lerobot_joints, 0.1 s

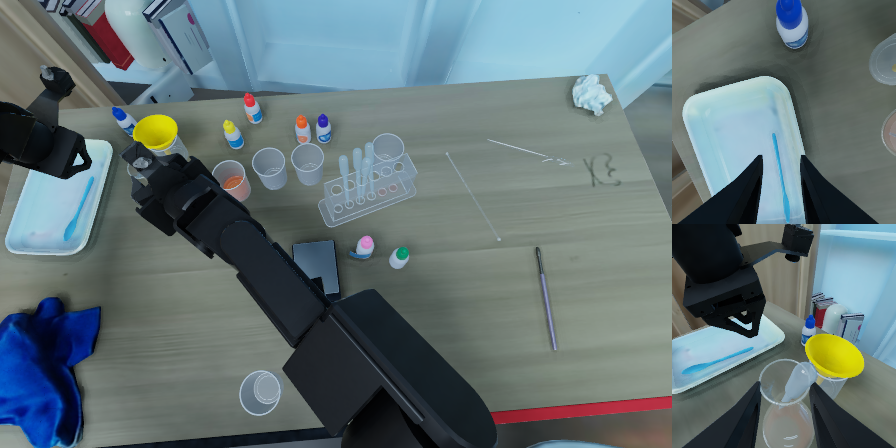R joints -52 -14 58 -35 -35 10 4, 596 238 105, 58 77 -26, 80 -60 0, 37. L joints 56 -25 -27 39 27 -19 -74, 629 375 78, 26 9 -96, -26 -95 -16, 29. Camera 356 -42 566, 33 1 -94, 2 -100 0
{"right_j1.pos": -51.7, "right_j2.pos": -13.6, "right_j3.pos": 58.3, "right_j4.pos": -35.1, "right_j5.pos": -35.4, "right_j6.pos": 10.2, "right_j7.pos": 4.4, "right_grip.pos": 37, "left_j1.pos": 55.8, "left_j2.pos": -25.3, "left_j3.pos": -27.0, "left_j4.pos": 39.3, "left_j5.pos": 26.8, "left_j6.pos": -19.0, "left_j7.pos": -74.1, "left_grip.pos": 29}

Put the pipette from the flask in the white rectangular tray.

{"right_j1.pos": -52.6, "right_j2.pos": -13.2, "right_j3.pos": 61.6, "right_j4.pos": -35.2, "right_j5.pos": -38.5, "right_j6.pos": 9.2, "right_j7.pos": 3.7, "right_grip.pos": 31, "left_j1.pos": 53.9, "left_j2.pos": -27.2, "left_j3.pos": -26.0, "left_j4.pos": 44.6, "left_j5.pos": 30.0, "left_j6.pos": -25.3, "left_j7.pos": -72.2, "left_grip.pos": 30}
